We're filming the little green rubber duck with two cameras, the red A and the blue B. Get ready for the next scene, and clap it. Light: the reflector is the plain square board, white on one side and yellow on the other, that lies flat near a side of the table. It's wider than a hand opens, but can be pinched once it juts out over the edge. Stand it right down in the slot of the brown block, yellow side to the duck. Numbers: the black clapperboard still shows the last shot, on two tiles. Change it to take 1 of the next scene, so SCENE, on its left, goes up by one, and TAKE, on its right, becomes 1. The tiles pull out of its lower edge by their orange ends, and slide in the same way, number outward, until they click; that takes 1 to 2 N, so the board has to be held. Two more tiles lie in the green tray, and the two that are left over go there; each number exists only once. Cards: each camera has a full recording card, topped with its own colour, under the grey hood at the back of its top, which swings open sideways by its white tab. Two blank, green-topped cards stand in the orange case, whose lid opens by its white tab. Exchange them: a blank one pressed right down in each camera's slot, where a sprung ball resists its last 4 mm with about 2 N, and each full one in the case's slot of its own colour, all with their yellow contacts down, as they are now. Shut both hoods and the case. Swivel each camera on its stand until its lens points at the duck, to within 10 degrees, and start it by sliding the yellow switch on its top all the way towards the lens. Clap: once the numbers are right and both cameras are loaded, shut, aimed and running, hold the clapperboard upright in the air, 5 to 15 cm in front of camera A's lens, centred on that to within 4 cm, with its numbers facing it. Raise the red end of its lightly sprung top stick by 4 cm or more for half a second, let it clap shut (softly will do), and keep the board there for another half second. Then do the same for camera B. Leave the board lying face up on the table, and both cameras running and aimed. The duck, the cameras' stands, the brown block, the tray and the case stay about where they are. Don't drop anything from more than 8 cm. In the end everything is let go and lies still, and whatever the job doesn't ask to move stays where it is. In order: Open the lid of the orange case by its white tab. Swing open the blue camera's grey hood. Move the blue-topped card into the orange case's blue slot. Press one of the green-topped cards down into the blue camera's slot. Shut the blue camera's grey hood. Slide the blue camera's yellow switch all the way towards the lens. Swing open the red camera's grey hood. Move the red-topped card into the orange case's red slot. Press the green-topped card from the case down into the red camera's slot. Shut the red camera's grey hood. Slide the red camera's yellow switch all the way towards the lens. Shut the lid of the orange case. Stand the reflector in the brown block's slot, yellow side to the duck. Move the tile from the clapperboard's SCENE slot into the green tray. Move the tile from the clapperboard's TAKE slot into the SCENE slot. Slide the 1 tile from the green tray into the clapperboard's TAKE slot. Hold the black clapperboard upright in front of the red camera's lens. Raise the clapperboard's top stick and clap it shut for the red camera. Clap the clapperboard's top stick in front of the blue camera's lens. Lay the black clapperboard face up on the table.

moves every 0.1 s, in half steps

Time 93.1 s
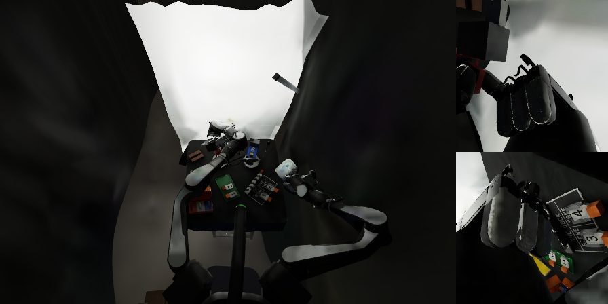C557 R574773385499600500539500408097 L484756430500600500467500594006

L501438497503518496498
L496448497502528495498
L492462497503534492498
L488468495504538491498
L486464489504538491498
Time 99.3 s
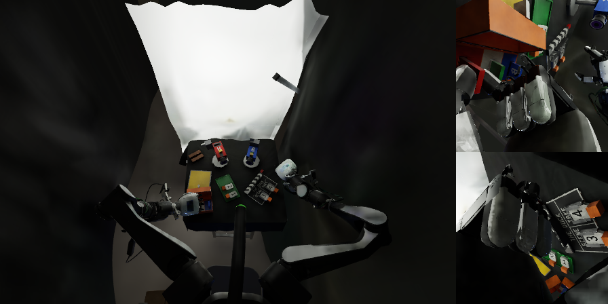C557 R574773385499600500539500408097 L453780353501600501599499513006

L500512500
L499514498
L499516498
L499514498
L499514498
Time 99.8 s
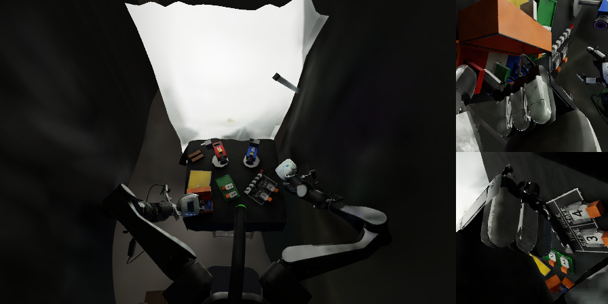C557 R574773385499600500539500408097 L453783353501600501599499513006

L499516498
L500514500
L501512497
L500500500500500500498
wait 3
L500502500500500500520
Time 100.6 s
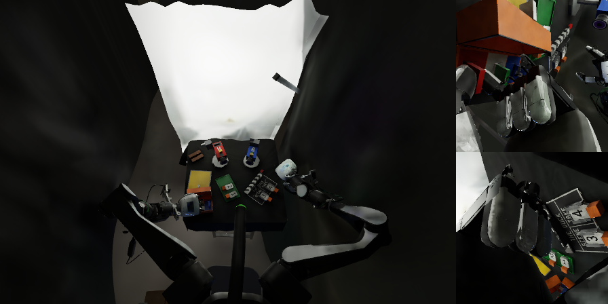C557 R574773385499600500539500408097 L453784353502600502599498512006

L500502500500500500520
L500502500500500500514
L500500500500500500510
L500500500500500500507
L498500501500500500506
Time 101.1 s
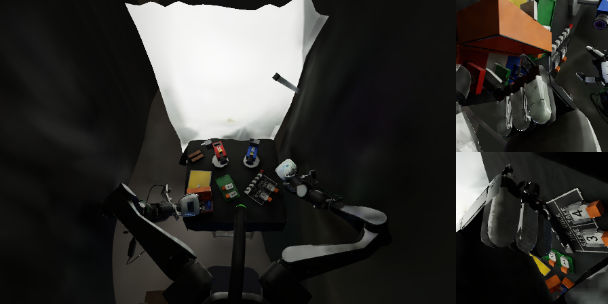C557 R574773385499600500539500408097 L453784353502600501599498512015

L498500501500500500505
L500500500500500500505
L502476499500500500505
L502452499500500500505
L518432504501500502505
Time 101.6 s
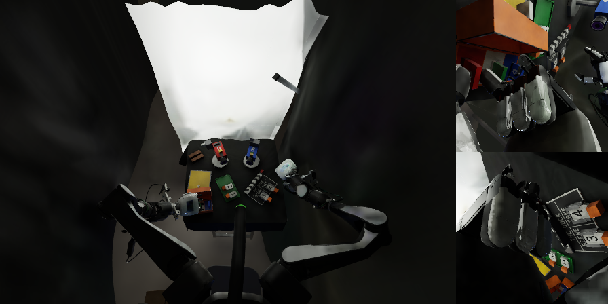C557 R574773385499600500539500408097 L453780353501600500599499513016

L540422509501500502505
L540458509504502503505
L526494507506502504500
L516518501
L518518500
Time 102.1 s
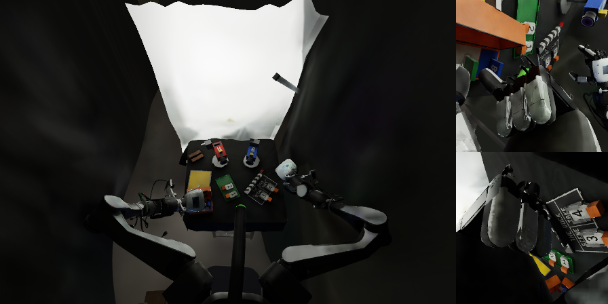C557 R574773385499600500539500408097 L460774355500600501599500513016

L520512499
L517512498
L517510498
L515510499497500499500
L515508499
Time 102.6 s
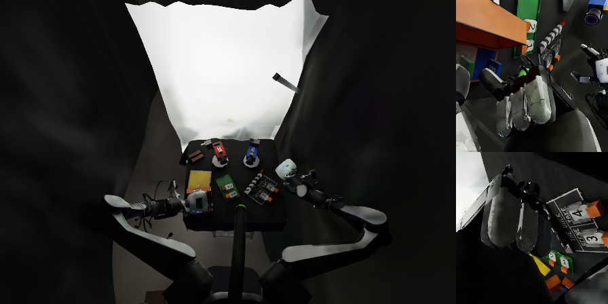C557 R574773385499600500539500408097 L463777355500600500599500513016

L512504501
L504502500
hold
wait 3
L506510499
L508518498
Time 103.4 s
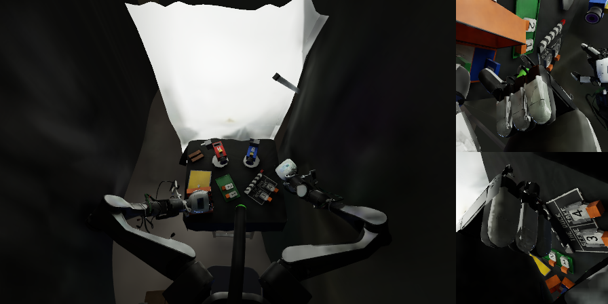C557 R574773385499600500539500408097 L465778355501600501599499512016

L510520497500502500500
L504516498
L500514500
L497516499
L497518499
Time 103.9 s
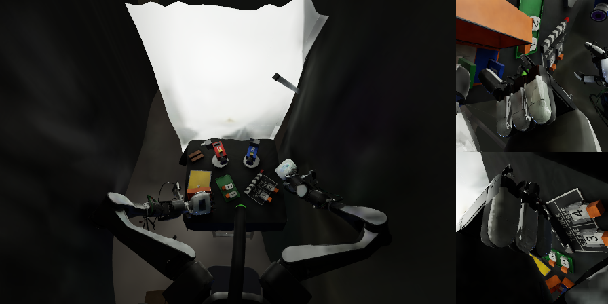C557 R574773385499600500539500408097 L466781354500600501599500511016

L499518498
L500512500
L500506500
hold
hold
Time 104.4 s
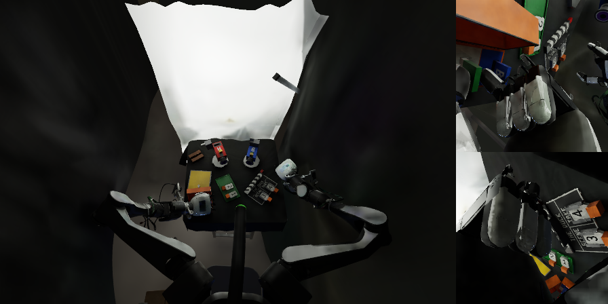C557 R574773385499600500539500408097 L466783354500600500599500511016

hold
L498500501500500500482
L498500501500500500482
L498500501500500500490
hold
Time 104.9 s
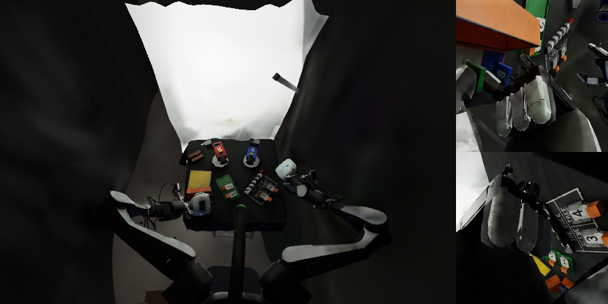C557 R574773385499600500539500408097 L465784354500600500599500512006

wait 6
L502482499
L502464499
L506438512503496501498
L514420522507492501498
L529408539514484497498
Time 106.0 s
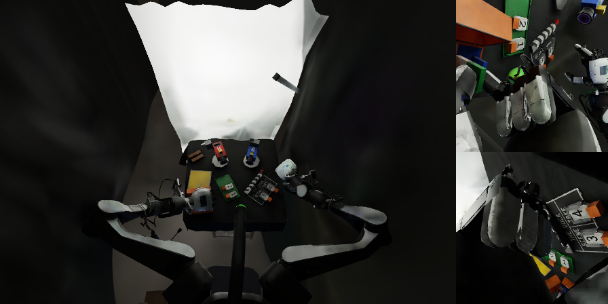C557 R574773385499600500539500408097 L469772357502600501599497516006

L535406552516476496498
L540408556514472493498
L542408557515472490498
L541410558512470487498
L542410557511470486498
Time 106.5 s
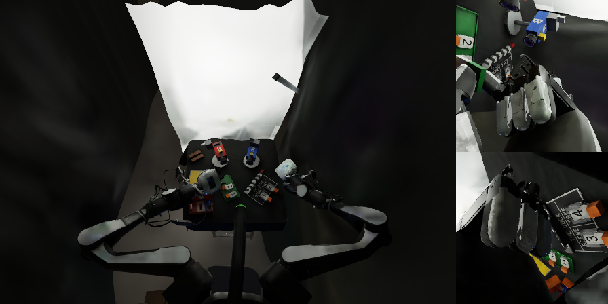C557 R574773385499600500539500408097 L478749370511599512591485538006

L539422572507470487498
L537436582501470488498
L523462585495470494498
L511482584491468500498
L505492567493474504498
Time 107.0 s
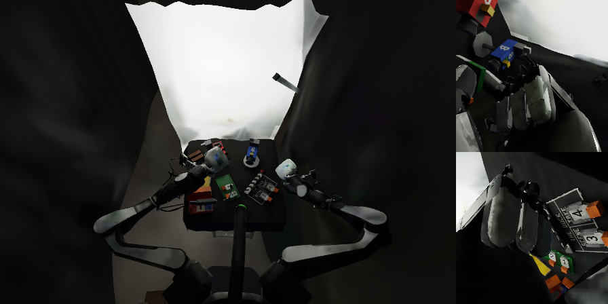C557 R574773385499600500539500408097 L484739386516598513579480558006

L503496568493474504498
L501498573490468503498
L500498554493476504498
L502498553495474503498
L502498562491468500498
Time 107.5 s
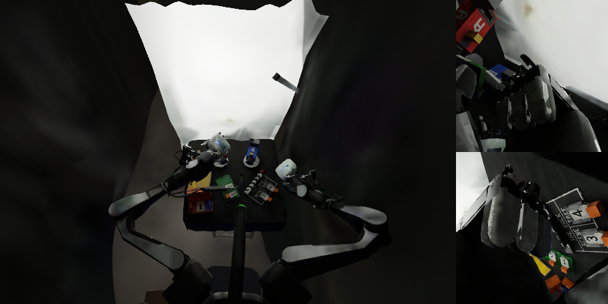C557 R574773385499600500539500408097 L484738400513599509564485575006

L499498572493462504498
L500496570492460502498
L503498563492460502498
L504498561494460501498
L504502556494460501498
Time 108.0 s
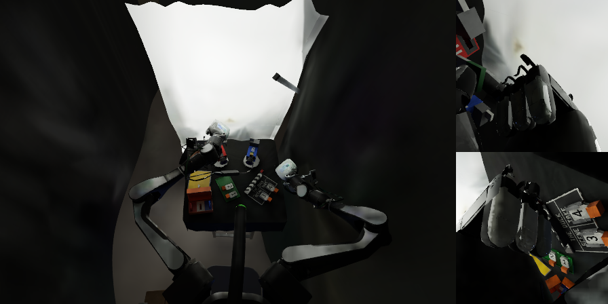C557 R574773385499600500539500408097 L483739418510599505533492594006

L504504552494460501498
L505510545495458503498
L505516540493458504498
L506526530492460506498
L506532521492462506498
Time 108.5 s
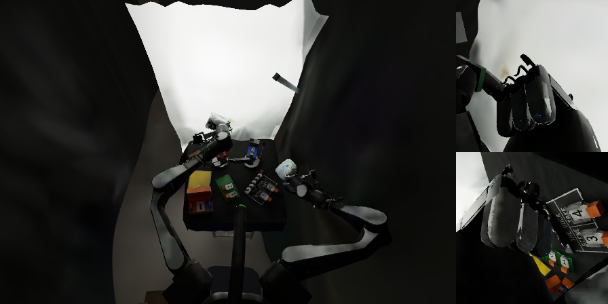C557 R574773385499600500539500408097 L483741428508600504500496600006

L505524509496476506498
L506520504496480506498
L503520501496478506498
L500522500496476505498
L502518499497482504498
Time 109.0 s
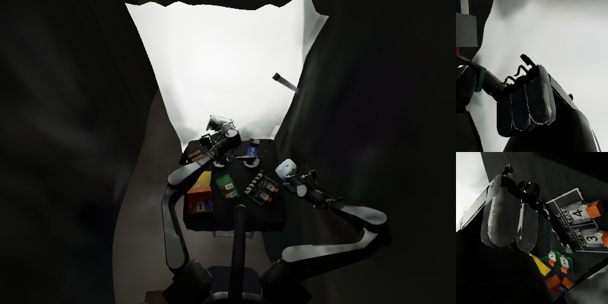C557 R574773385499600500539500408097 L484746430504600502483499598006

L502516499497480504498
L499516498498478505498
L501516497498476505498
L504514498498480505498
L504508498499488503498
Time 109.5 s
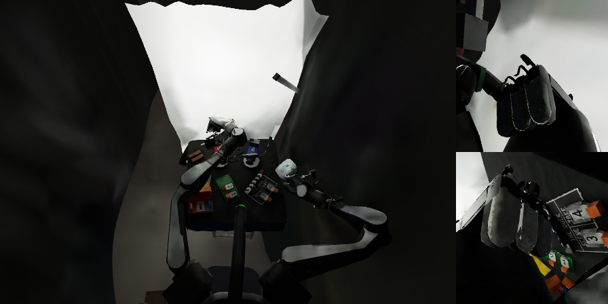C557 R574773385499600500539500408097 L484750431501600501468500595006

L503504496
L500500496
L495500496
L496500497
L496500497
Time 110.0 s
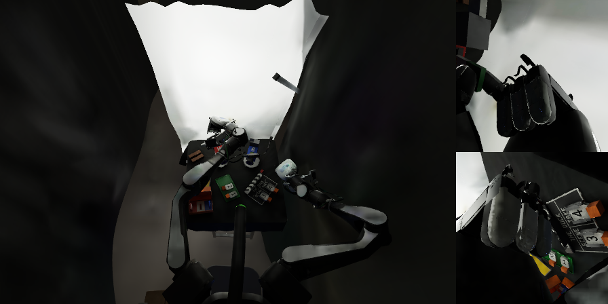C557 R574773385499600500539500408097 L484750430501600501467500594006

hold
hold
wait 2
L498506501
L496512502
L498514501
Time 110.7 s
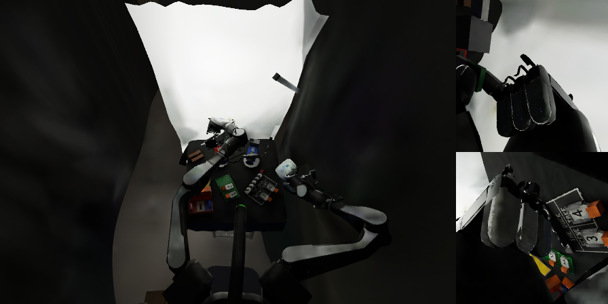C557 R574773385499600500539500408097 L484751430501600501466500594006

L498512501
L499506503
hold
hold
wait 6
L503502501
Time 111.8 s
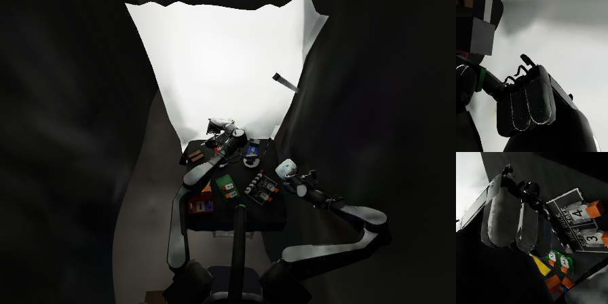C557 R574773385499600500539500408097 L483752430501600501466500594006

L503504501
L503506501
L501508502
L501508502
L500506500
